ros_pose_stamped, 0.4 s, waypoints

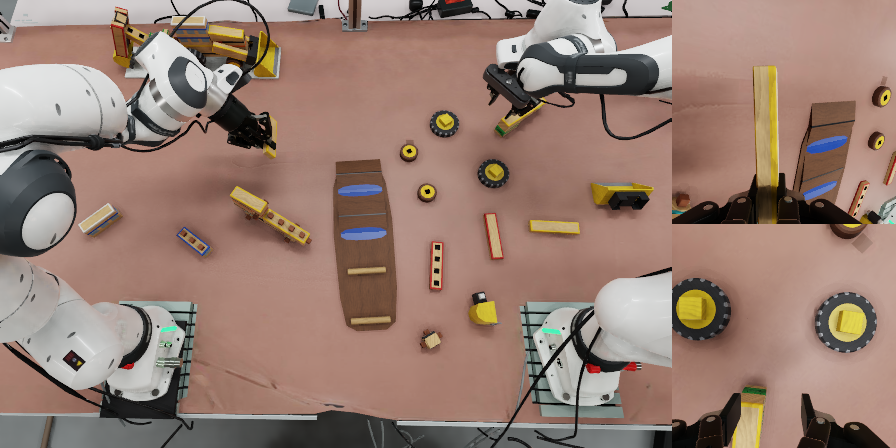R 582 -385 124, -3 7 -100, 75 66 3, 54. L 459 223 151, -17 -53 -83, 16 -84 51, 17. Camera -49 27 1057, 31 3 -95, 0 -100 -3
right_pose: {position: {x: 0.5816, y: -0.3852, z: 0.1241}, orientation: {x: -0.412, y: -0.910, z: -0.027, w: 0.028}}
right_gripper: {position: 0.0539}
left_pose: {position: {x: 0.4591, y: 0.2233, z: 0.1507}, orientation: {x: 0.955, y: 0.055, z: -0.105, w: 0.274}}
left_gripper: {position: 0.0166}

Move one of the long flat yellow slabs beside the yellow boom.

right_pose: {position: {x: 0.5231, y: -0.2317, z: 0.1961}, orientation: {x: -0.288, y: -0.948, z: -0.100, w: 0.087}}
right_gripper: {position: 0.0535}
left_pose: {position: {x: 0.4517, y: 0.0678, z: 0.1730}, orientation: {x: 0.889, y: 0.019, z: -0.162, w: 0.428}}
left_gripper: {position: 0.0000}
